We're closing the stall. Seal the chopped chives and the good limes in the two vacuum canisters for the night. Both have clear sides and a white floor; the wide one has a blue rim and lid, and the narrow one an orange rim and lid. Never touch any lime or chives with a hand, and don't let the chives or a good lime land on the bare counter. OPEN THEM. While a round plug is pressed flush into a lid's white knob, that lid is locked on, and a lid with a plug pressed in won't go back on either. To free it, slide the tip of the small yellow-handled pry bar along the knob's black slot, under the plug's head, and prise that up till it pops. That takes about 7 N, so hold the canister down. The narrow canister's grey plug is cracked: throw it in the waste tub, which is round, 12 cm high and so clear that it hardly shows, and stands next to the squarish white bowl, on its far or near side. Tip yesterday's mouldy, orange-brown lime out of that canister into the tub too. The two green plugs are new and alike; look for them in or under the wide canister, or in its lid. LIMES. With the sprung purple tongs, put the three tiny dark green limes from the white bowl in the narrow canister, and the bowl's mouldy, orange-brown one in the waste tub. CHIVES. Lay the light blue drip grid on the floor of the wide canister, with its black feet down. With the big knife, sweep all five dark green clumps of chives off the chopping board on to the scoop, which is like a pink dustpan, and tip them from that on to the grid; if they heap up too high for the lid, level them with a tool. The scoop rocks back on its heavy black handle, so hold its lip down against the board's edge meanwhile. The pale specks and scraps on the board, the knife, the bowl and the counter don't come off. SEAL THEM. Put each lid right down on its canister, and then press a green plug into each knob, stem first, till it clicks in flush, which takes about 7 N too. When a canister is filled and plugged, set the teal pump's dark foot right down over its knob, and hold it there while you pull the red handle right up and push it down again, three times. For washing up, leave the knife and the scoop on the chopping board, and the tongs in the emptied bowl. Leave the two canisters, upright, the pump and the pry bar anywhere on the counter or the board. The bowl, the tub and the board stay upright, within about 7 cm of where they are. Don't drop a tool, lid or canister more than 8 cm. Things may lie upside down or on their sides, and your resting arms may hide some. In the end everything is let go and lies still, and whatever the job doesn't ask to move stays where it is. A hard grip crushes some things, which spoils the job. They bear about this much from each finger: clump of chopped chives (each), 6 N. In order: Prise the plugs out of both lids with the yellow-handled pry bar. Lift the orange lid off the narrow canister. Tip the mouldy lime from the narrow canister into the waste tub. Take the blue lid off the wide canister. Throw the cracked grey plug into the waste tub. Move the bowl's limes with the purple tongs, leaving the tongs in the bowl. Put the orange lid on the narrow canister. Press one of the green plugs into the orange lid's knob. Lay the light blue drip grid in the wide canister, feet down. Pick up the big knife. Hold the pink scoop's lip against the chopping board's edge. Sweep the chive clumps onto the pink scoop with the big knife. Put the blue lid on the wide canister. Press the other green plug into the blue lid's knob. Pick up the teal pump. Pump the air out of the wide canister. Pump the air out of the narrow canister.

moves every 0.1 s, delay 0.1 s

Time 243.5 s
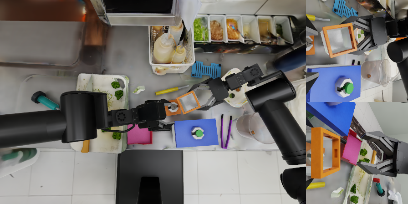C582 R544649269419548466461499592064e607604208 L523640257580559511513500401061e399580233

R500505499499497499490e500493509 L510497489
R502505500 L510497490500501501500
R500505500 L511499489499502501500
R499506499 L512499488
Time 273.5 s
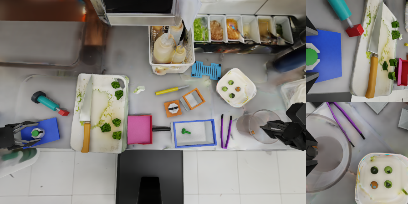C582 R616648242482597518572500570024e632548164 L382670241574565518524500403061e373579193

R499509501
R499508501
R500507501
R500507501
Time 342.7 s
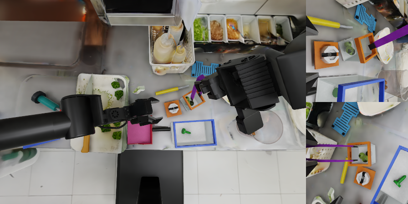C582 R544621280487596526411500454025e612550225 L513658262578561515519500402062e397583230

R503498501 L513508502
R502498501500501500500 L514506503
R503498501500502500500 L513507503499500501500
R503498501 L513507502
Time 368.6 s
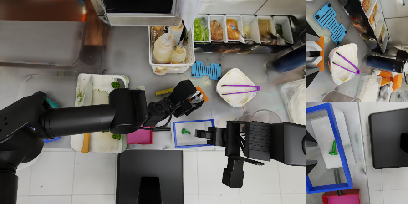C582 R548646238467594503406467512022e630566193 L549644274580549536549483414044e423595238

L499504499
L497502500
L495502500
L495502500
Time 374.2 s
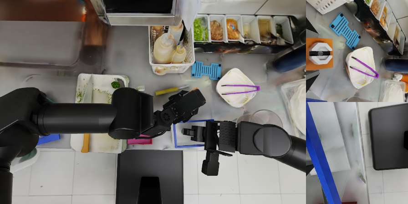C582 R541667238467594503406467513022e625575203 L542644270565565539551500414055e424588242

L499498500
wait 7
R498503501500499500500
R497506501
R498506500
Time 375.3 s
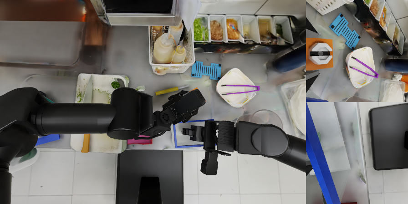C582 R540668238467594503406467512022e625576204 L542643269565565539551500414055e423588242

R499506500
R499507501
R498506501
R499503500499500499478
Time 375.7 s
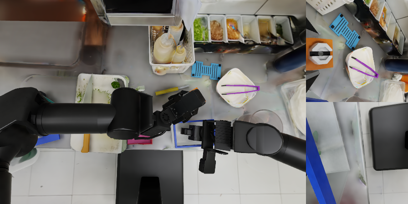C582 R540671239467594503406467512022e624577205 L542643269565565539551500414055e423588242

R500501500500500499478
R500500500500500500489
R501500500500500500494
R501500500500500500494
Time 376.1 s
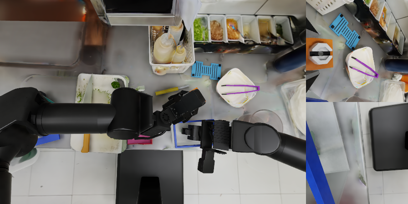C582 R539671239468595503406468512007e624577205 L542643269565565539551500414055e423588242

R501500500500500500494
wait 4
R505487500
R510473499
R510465503
R509465504
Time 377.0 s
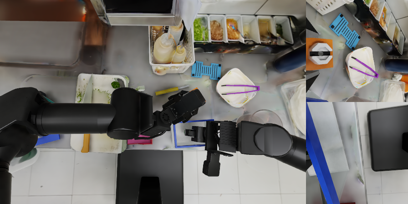C582 R542665237468595501406468512007e626574202 L542643269565565539551500414055e423588242

R508462504
R508459503
R505461505501500502494
R503464507501500504494
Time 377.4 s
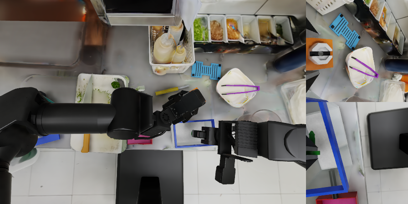C582 R546650237468595501406468512007e629568196 L542643269565565539551500414055e423588242

R502467511502499508494
R501469514502498512494
R502473516502499513494
R502476517502499513494
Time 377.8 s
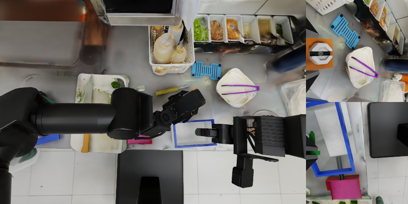C582 R546637240455589501411455509007e631564192 L542643269565565539551500414055e423588242

R501475517501499515494
R501473518501499517494
R502473520501498517494
R502474520501498517494
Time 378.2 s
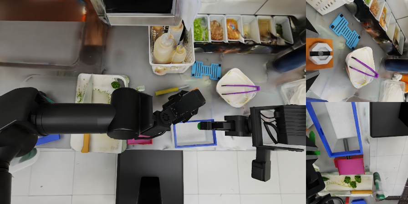C582 R546627246435576500424435507007e631563191 L542643269565565539551500414055e423588242

R500478519501499515494
R501483518501499513494
R500488515501498510494e496509511
R500493513500499508494e496510510
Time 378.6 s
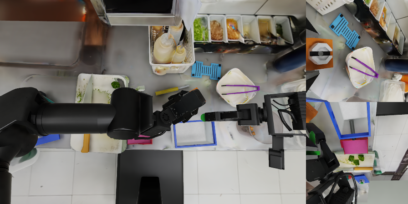C582 R547618253420560499440420504007e630563195 L542643269565565539551500414055e423588242

R499500513500499510494
R500504514500499509494
R500508517500499511494
R500512519500498514494
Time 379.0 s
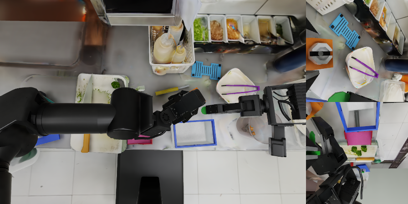C582 R548618258412548498452412502007e627568201 L542643269565565539551500414055e423588242

R499518520499498516494
R499520522500498517494
R499520520500498516494
R498516516499498514494
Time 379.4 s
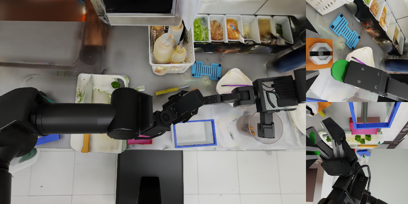C582 R549625267404526495474404500006e621576210 L542643269565565539551500414055e423588242

R497513513499499511494
R497512510500499508494
R498512506500499505494
R498510504500499504494
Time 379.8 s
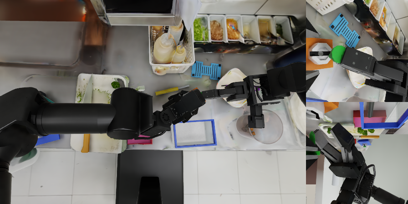C582 R549630271401512493488401500006e614582217 L542643269565565539551500414055e423588242

R499506504
R498506502
R499506501
R499507500
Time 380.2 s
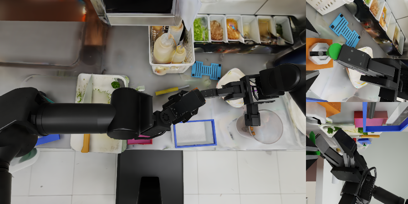C582 R549633272401509492491400500006e612584219 L542643269565565539551500414055e423588242

R499508500
R498506500
R498502500
hold
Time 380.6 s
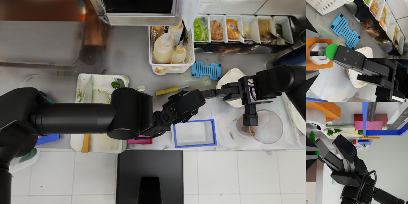C582 R549636272401509492491400500006e611585220 L542643269565565539551500414055e423588242

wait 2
R501504500501501501494
R503508499501501502494
R503510498
R501510499
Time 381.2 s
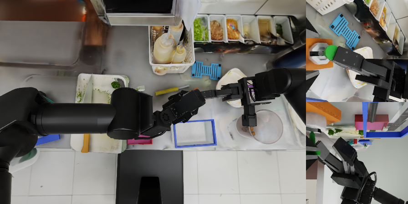C582 R549637272401508493492400499006e611586220 L542643269565565539551500414055e423588242

R500506500
R500506500500500501494
R499506500
R499507499
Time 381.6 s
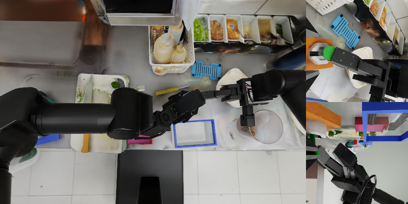C582 R550640272400507493493400499006e610587220 L542643269565565539551500414055e423588242

R500506500
R500508500499500501494
R500507500
R499504499
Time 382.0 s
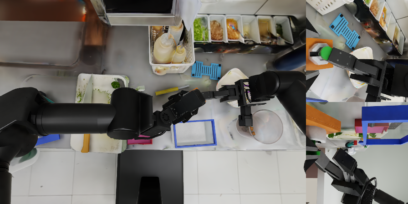C582 R550643272400506493494400500006e608588221 L542643269565565539551500414055e423588242

hold
hold
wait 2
R500500500501500500514
hold
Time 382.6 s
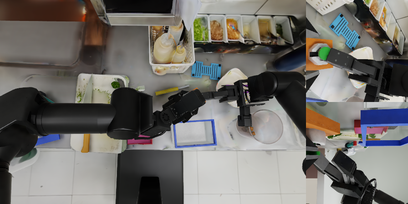C582 R549643272400506493494400500007e608589221 L542643269565565539551500414055e423588242

hold
R500500501500500500493
R500500500500500500491
R500500500500500500494
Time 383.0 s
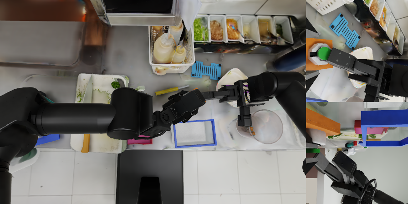C582 R549643272400506493494400499014e608589221 L542643269565565539551500414055e423588242

hold
hold
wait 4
R504500500
R507499501
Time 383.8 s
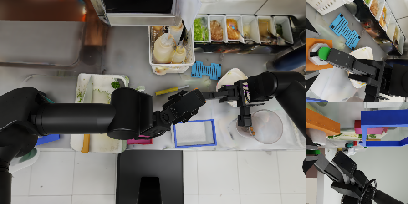C582 R550643272400506493494400499010e608589221 L542643269565565539551500414055e423588242

R509500501
R510499502
R510499501
R510498502
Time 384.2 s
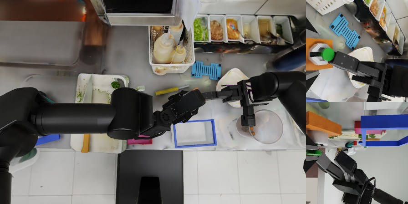C582 R553643272400505493495400500010e608588221 L542643269565565539551500414055e423588242

R512493502497502498500
R513489503494504497500
R509486504492506496500
R502485505491507494500
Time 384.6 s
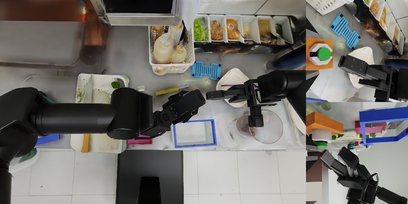C582 R558640273400508497492401507010e610586221 L542643269565565539551500414055e423588242

R500486508490507495505
R500489511490507495505
R499494515489508494500
R498494518488509494500
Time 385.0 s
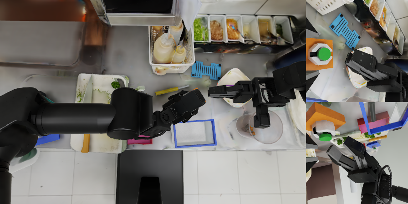C582 R558636276402517506485404524014e612584220 L542643269565565539551500414055e423588242

R498497520487510493500
R499500520486510493500e499491506
R499504516487508493500e501488504
R501508513488507492500
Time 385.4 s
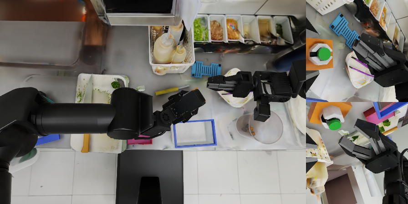C582 R556634285405526515483412544014e611582222 L542643269565565539551500414055e423588242

R501508510489506493500
R500508509490506494500
R499509509489507494500
R498510509488507494500
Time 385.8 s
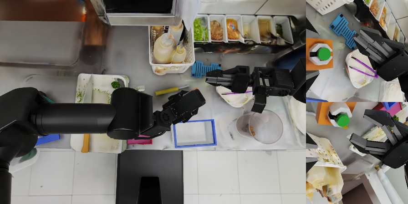C582 R556637290410538520481422560014e613578221 L542643269565565539551500414055e423588242

R498511508488507494505
R498511509488508494505
R498513509487508493505
R498514508487508493500
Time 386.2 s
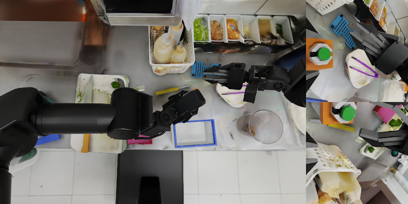C582 R556643295416550523483436575019e615575220 L542643269565565539551500414055e423588242

R497515508487509493500
R498517508486510493500
R497517507486509493500
R497518506486508493500
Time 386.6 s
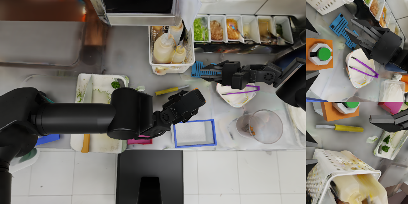C582 R556650299426563523490455589020e615572221 L542643269565565539551500414055e423588242

R496517506487508494500
R496517506488508494500e493503507
R496516506488508494500e492504508
R495516506488508495500
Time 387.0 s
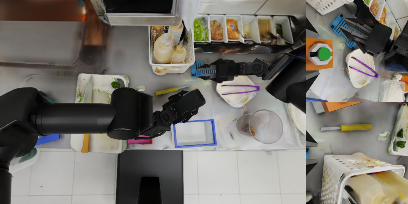C582 R556658302435574519499474597020e613572224 L542643269565565539551500414055e423588242

R496516504489507495505
R498513504491506495505
R499510504492504496500
R498505503496502498500
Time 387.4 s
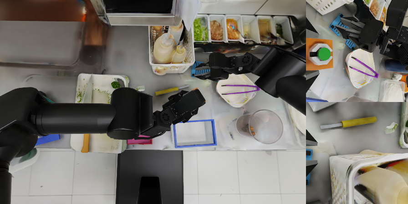C582 R555664304442580513507489599024e608573228 L542643269565565539551500414055e423588242

R499505502497502498500
R500506501496503498500
R498507502495503498500
R499507502495503497500
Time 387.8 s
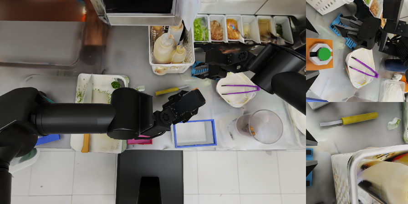C582 R555666305445583511511495599024e606573230 L542643269565565539551500414055e423588242

R499508502495503497500
R499505501497502499500
R499502500
hold
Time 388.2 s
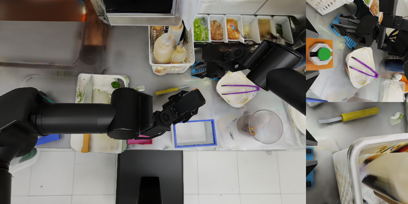C582 R555668306447585508514499599024e603574232 L542643269565565539551500414055e424588242

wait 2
R499504499 L505498503500500500495
R498506499 L509496506500500500495
R498507498 L512493507500501500495
R498507499 L512494507500501500495
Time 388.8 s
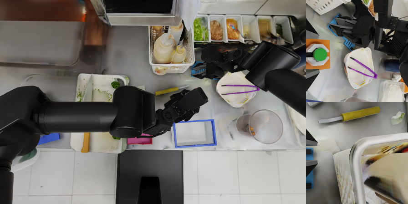C582 R555670305447585508515500599024e602575232 L544642271565565539551500414051e426587243

R498507499 L511494507500500500495
R497506499 L510495505500500500495
R498504499 L509495505501500499495
R498503499 L506497503500500500495
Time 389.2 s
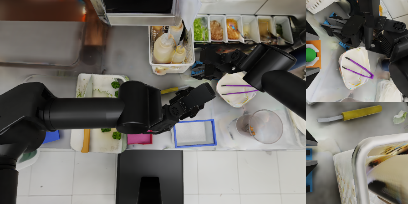C582 R554672305447585508515500599024e601576233 L548640273565565539551500414045e429586245

R499504500 L503498501500500500495
R498505500 L502498501500500500495
R499505500 L501502501500500500495
R499504500 L501504500500500500495
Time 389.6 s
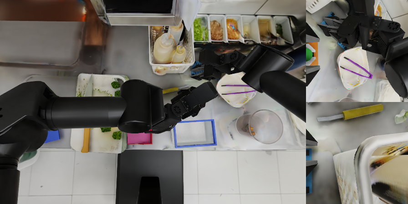C582 R554674305447585508515500599024e601577233 L549640274565565539551500414039e431586245

R499503500 L501506499500500500495
R498502499 L501507498500500500495
R499502499 L501507499500500500495
L501506499499500500495
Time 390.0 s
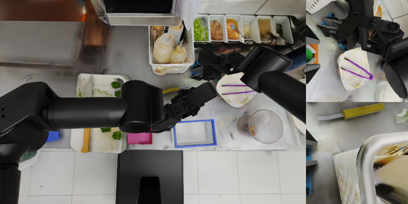C582 R554675305447585508515500599024e600578233 L549641274565565539551501414033e431587245

R499501500499500500475 L501505498499500500495
R499500500499500500475 L501506498500500500495
R499501499500500500487 L501507498500500500495
R500501499500500500491 L500508498499500500495
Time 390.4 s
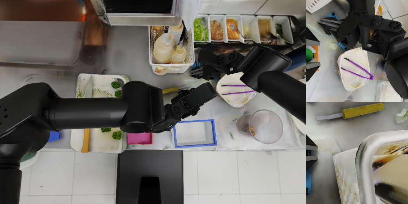C582 R554675305447585508515500599010e600578233 L550643274566564539551501414027e431588244

R500501499499500500491 L499509498499500500495
R500501499499500500491 L498510499499500501495
L497512498499500501495
L497513498499500502495
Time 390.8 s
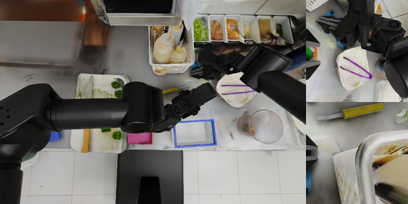C582 R553675305447584508515500599010e600578233 L550643274567563539551500414023e431588244

L496513498499500502495
L496512497499500502509
L496510497499500502495
L497507498499500501495
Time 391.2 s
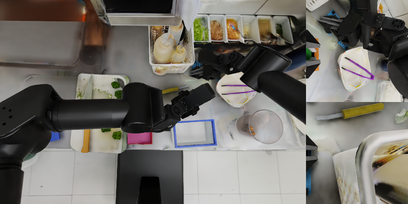C582 R553675305447584508515500599010e600578233 L550645274566564539551501414020e431589244

L498506498499500501495
L497506499499500501495
L497506499499500501495
L497506499500500501495
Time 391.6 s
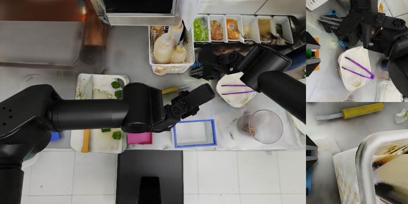C582 R553675305447584508515500599010e600578233 L550645274566564539551500414015e431589244

L498506499500500501495
L498506498499500501495
L498506498499500501495
L498505498499500501495
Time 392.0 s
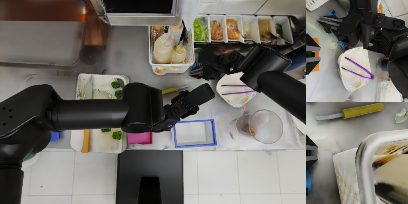C582 R553675305447584508515500599010e600578233 L550645274566564539551501414010e431589244

L498505498499500501495
L498505498499500501495
L498505498
L498505498
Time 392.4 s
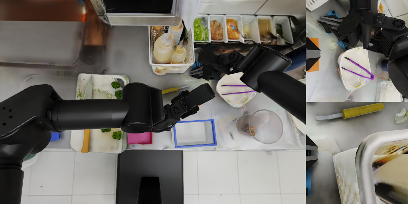C582 R553675305447584508515500599010e600578233 L550645274566564539551500414000e431589244

L498505498
R500495500 L498499498
R500490500 L498493498
R501486501 L498488499
R501483504 L501483501
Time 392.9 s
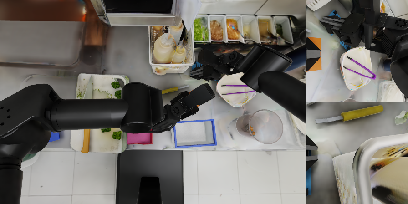C582 R553674304447585507515501599010e600577233 L549645273565566538551500414000e431588244

R500483504 L503478503
R500483503 L504478503
R501488503 L503484503
R501493504 L503489502
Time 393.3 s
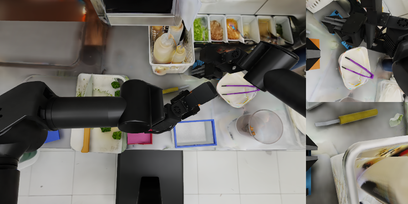C582 R553669304447585507515501599010e603574232 L549640273565566538551500414000e430586245

R500496503 L502493502
R500496503 L503493502
R500496503 L503493502
R500496503 L503493502
R500497502 L503494501
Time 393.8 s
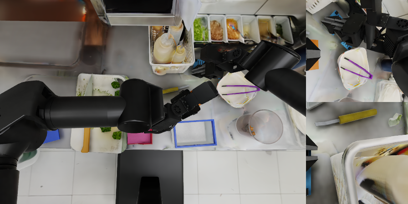C582 R553668305447585507515501599010e603574232 L549639273565566538551500414000e430586245

L502497500
L501498500
hold
hold
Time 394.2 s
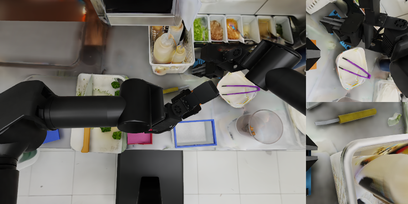C582 R553668305447585508515501599010e603573232 L549638274566565539551500414000e430586245

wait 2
R500500500501496500491 L495498498494499496506
R500500500501492500491 L490496495489498491506
R500501500500495499491 L490500498492498494506
R500502499499495499491 L489502496491498494507
R500501499500492499491 L489498494488498491506
